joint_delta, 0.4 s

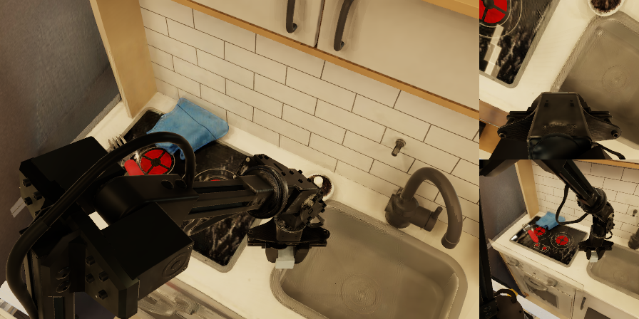R joints -16 18 28 3 43 -49, 285 -84 128, 1 1 -100, 50 -86 0, 23. Camera 29 -168 729, 48 29 -83, 51 -86 0

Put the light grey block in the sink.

R382630383492490520477
